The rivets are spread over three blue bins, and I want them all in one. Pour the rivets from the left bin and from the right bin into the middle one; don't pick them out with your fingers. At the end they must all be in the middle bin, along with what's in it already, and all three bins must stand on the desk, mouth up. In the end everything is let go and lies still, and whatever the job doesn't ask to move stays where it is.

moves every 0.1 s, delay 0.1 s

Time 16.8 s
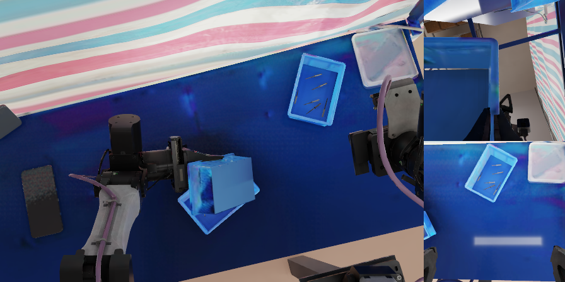C581 R565702290490589544597498526090 L504740283598516511493476597002

L501499494498504493499
L501499493498504493499
L501499493499504493499
L501500492498505494499
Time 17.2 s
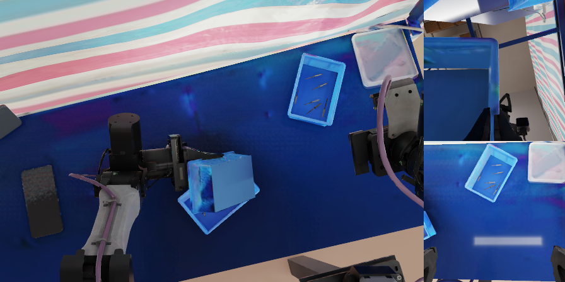C581 R565702290490589544597498526090 L504739284598515512492475597002

L501500492498505494499
L501499492498505494499
L501498494499504493499
L501498495499504493499
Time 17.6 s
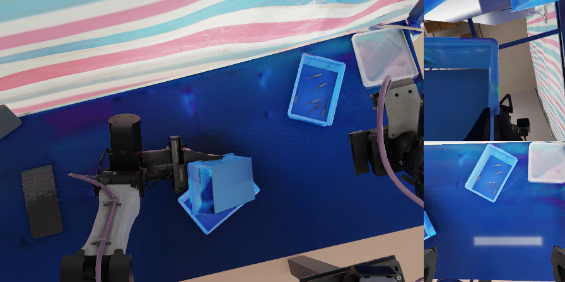C581 R565702290490589544597498526090 L504740283598516511493476597002

L501498495499504493499
L501499494499504493499
L501499493498504493499
L501499493498504493499
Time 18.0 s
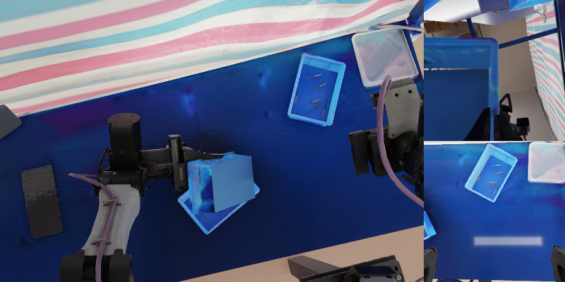C581 R565702290490589544597498526090 L504739284598516511493475597002

L501500492498504493499
L501500492498505494499
L505495490499503501499
L509490488500501509499
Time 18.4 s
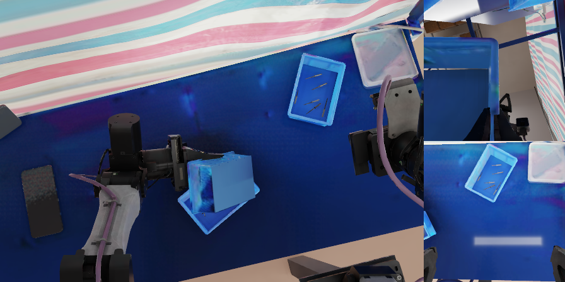C581 R565702290490589544597498526090 L504740284598516511493476597002

L514485489501499516499
L517480490503498521499
L520482491502498523499
L519489492500497524499
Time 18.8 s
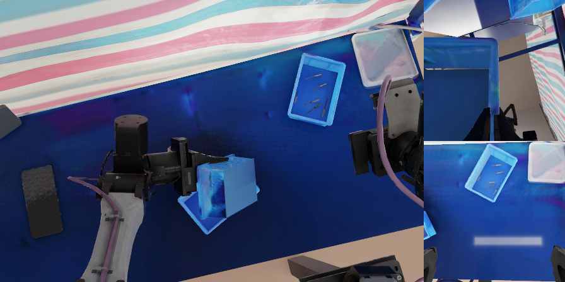C581 R565702290490589544597498526090 L507734282593533515495472596002

L519494493498497524499
L519496494498496525499
L519497495498496525499
L519498496498495525499
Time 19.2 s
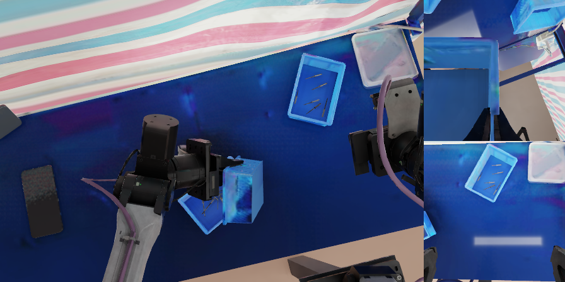C581 R565702290490589544597498526090 L514731280581556517501469595002

L516498498498495526499
L514499499498495526499
L504500502497495526499
L496507504495494527499
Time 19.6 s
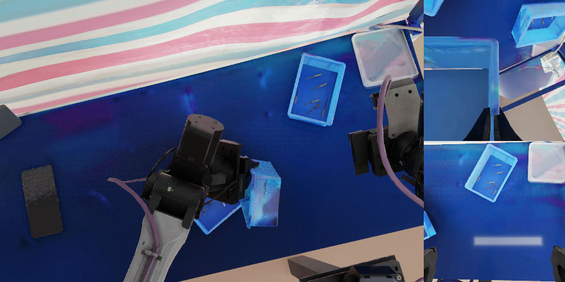C581 R565702290490589544597498526090 L520727279563574521507467594002

L483514507493493528499
L476516507493494528499
L467515509494495528499
L461515510494496528499
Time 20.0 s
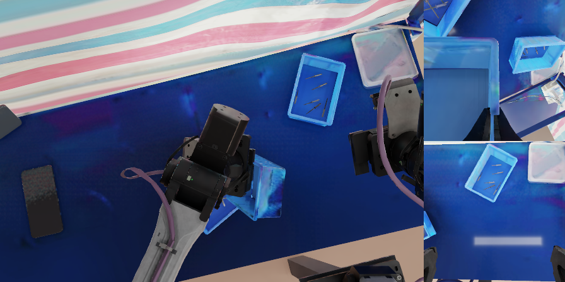C581 R565702290490589544597498526090 L515726283540589523509471595002

L457516511495497526499
L454518512494497525499
L458517511495497521499
L459517512495497519499
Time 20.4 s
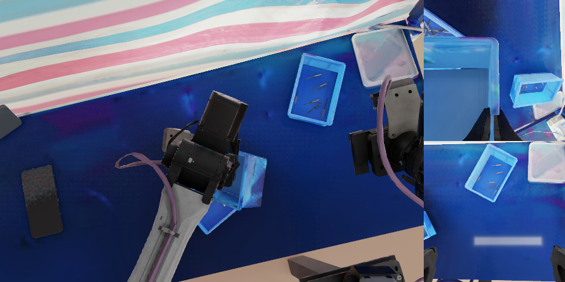C581 R565702290490589544597498526090 L503727287516596523512475596002

L460517513495498518499
L459517515496498518499
L457519517496498518499
L456520516496498518499
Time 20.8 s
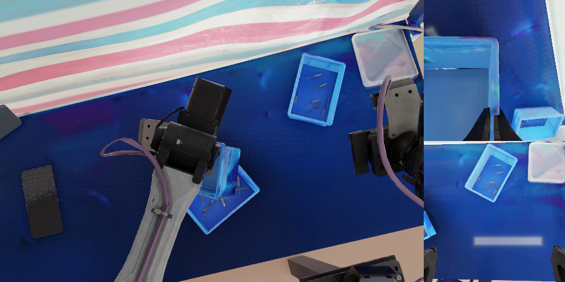C581 R565702290490589544597498526090 L490729291498598521512479597002

L456520517496498518499
L469517513496499513499
L469517513496499513499
L467518514496499513499
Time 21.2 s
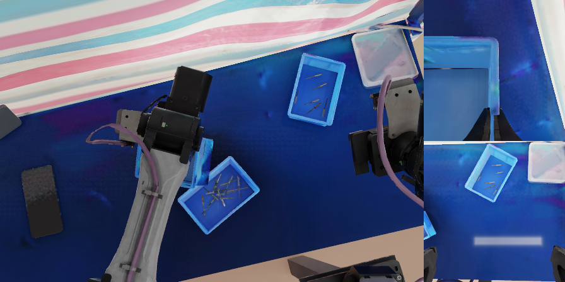C581 R565702290490589544597498526090 L478732295482596519512483598002

L460520516496498515499
L469519513496499512499
L469520514496499512499
L468520516497499513499
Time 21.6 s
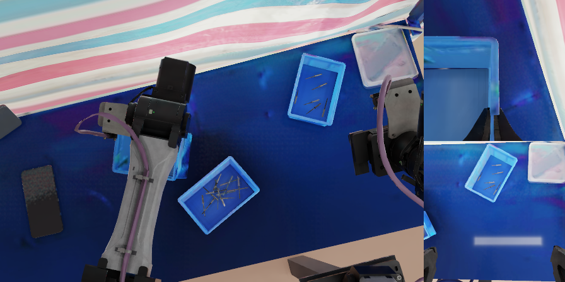C581 R565702290490589544597498526090 L467735299470594516511487599002

L461522519497499515499
L469520516498499512499
L468520517498499512499
L467520519499499513499
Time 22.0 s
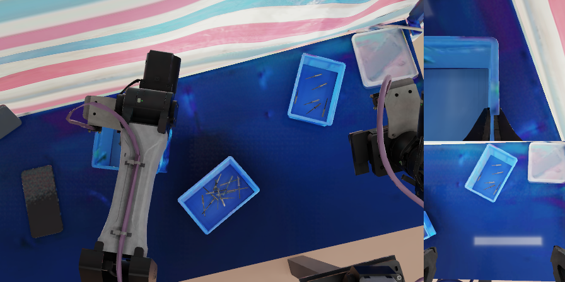C581 R565702290490589544597498526090 L457739302459590512510491599002

L461524521498498515499
L469522517498498512499
L469523517498499513499
L468523518498499515499
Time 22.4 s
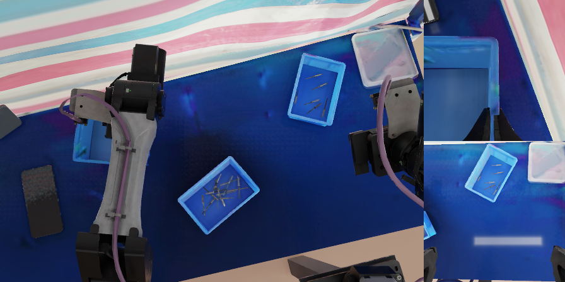C581 R565702290490589544597498526090 L447744305448585509509494599002

L462526520498498517499
L469523516498498514499
L468525515497498514499
L468524516498499516499
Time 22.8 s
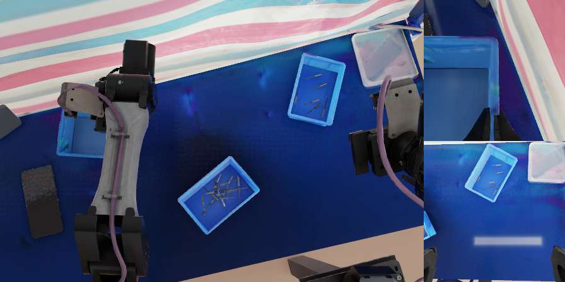C581 R565702290490589544597498526090 L437749309438578506507498600002

L464528519498498518499
L472540513497498514499
L482547509498499510499
L492542506499500506499
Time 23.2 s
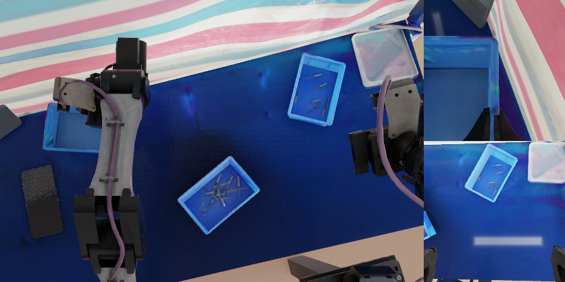C581 R565702290490589544597498526090 L429756313428570503505501600002

L497539503499501504499
L498537502499501503499
L498534501
L499531500
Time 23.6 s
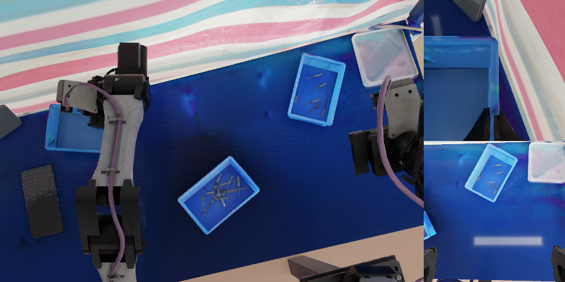C581 R565702290490589544597498526090 L428763314427568504505499600002

L499525500498500502540
L499521498497500502540
L499519497497500502526
L499520497497500502500
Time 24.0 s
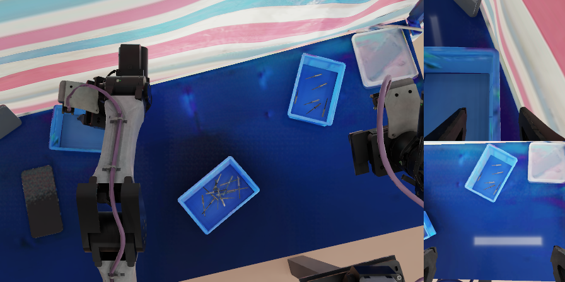C581 R565702290490589544597498526090 L428765314427568505505499600040

L499520497497500502500
L500520497497500501500
L501504496496500501500
L503487496496500501500
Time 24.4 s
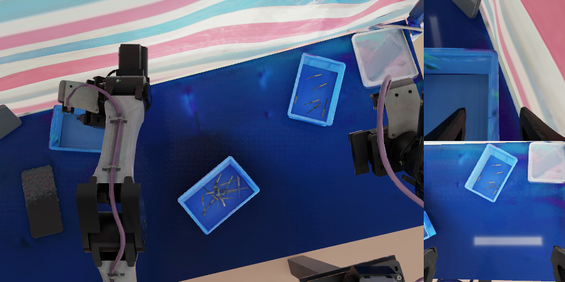C581 R565702290490589544597498526090 L427765314426567505505498600041

L503465490495507500500
L504447484495514499500
L505439469494520497500
L507437463496524495500
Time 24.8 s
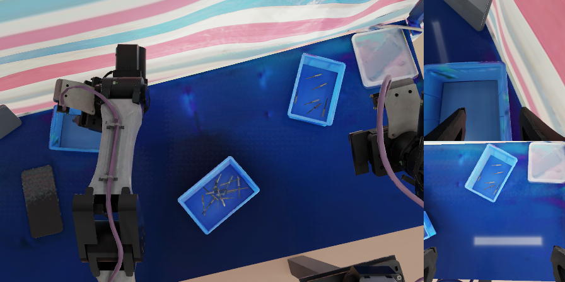C581 R565702290490589544597498526090 L427755310427567507512503599041

L506464476497519496500
L504490492498512497500
L503512505497507497500
L503521505496504497500
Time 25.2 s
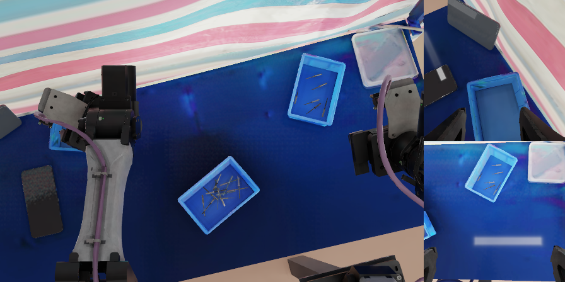C581 R565702290490589544597498526090 L428737301430569518528504596041

L502520504497502497500
L502519504498501498500
L501518504
L501518503
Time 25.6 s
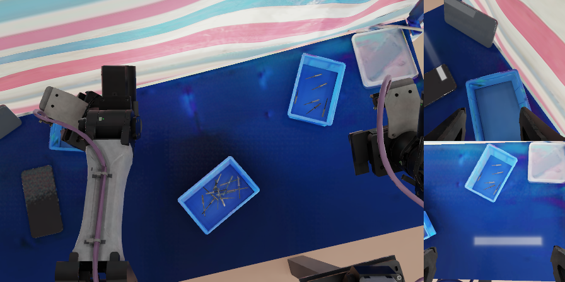C581 R565702290490589544597498526090 L428737301430570518530505595041

L501518503
L501518503
L501518503
L501518503
L501517503
L501515502
L501514502
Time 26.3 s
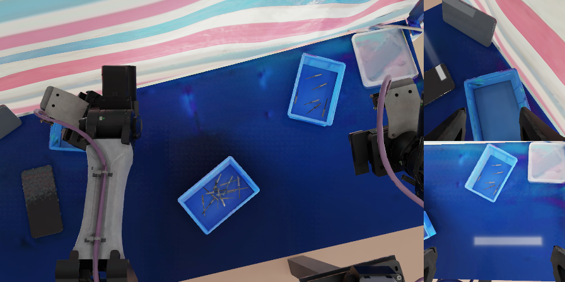C581 R565702290490589544597498526090 L429738302431570518530505595041

L501514502
L501514501
L501514502
L501514501
L501514501
L501514502
L501514502
L501514502
L501514502
L501514502
L501512501
L500508500
L500502500
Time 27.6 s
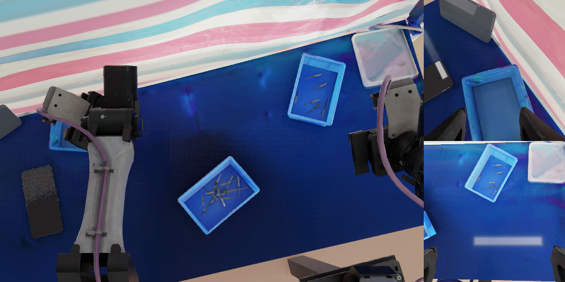C581 R565702290490589544597498526090 L429742302431571517530506595041

hold
hold
hold
R494510509501502500460 L500493499499506499500
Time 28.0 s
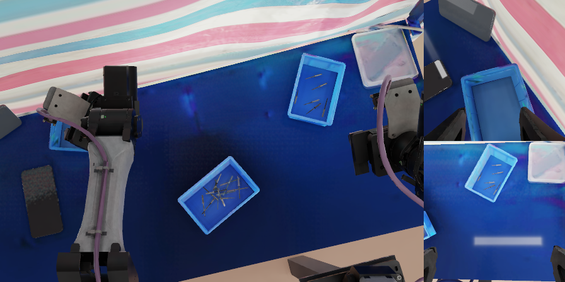C581 R565702290490589544597498526090 L429742302432571517530506595041

R487520518503504500460 L500487498498513498500
R486522521503505500471 L500484498498514497500
R487522527506507500491 L501471498500517497500
R488520533509509500495 L503464498502519496500
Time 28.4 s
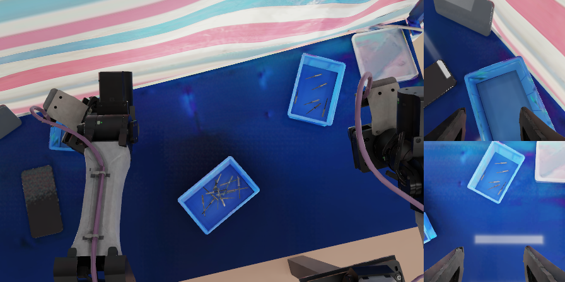C581 R561708293490590543597498526045 L428743300435574519539511591041

R489519530508509500500 L504469496501518497500
R487520532508510500500 L504469493501519496500
R487521534510511500500 L504469491500520496500
R489519530509510500500 L505472491500518497500
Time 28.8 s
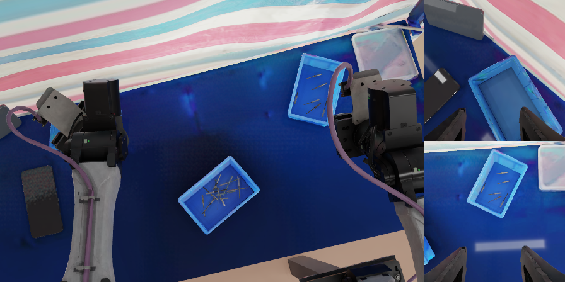C581 R556716299493588547598497520043 L428737298442577528554510584041

R489521531509510501500 L505467488500519497500
R488520534510511501500 L507467483500521496500
R489518531510510501500 L506471483499518496500
R488522531510511501500 L506469477499519496500
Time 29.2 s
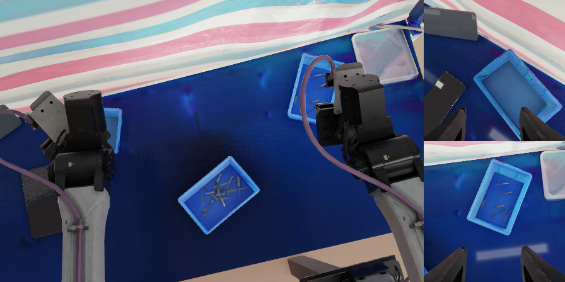C581 R552725306497586551599496514043 L428730294451580535568509573041

R488522532511512501500 L508468473498521496500
R489519529511511500500 L509472474498519497500
R489521528511512500500 L509469470498520497500
R491520528512513501500 L511470468497521496500
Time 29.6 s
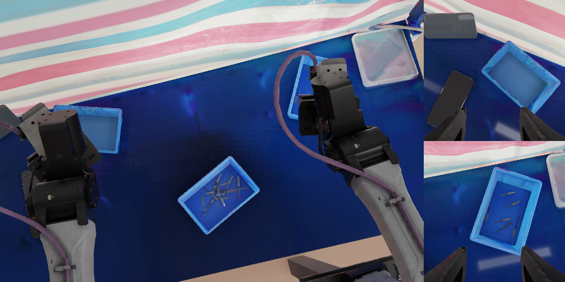C581 R547735313501584555600495506043 L428721287460582541579508561041

R491520527512513501500 L510472467497520496500
R492522526512514501500 L510469465498519496500
R493521524513515501500 L512465465499520496500
R494519523514515501500 L511463466500519496500
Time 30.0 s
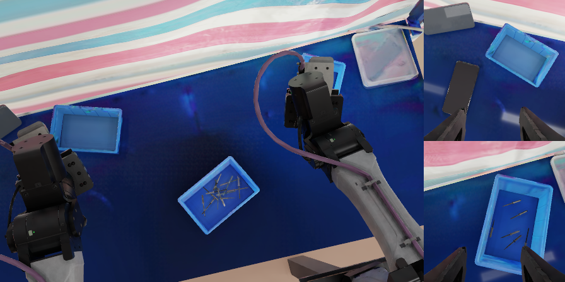C581 R544743318506580559600494498043 L429717278469585542587508549041

R497512518512512501500 L511468475501515497500
R500506515511511501500 L512473478501514498500
R501503513511510501500 L512478480501513498500
R501505510509509500500 L509478480502511498500
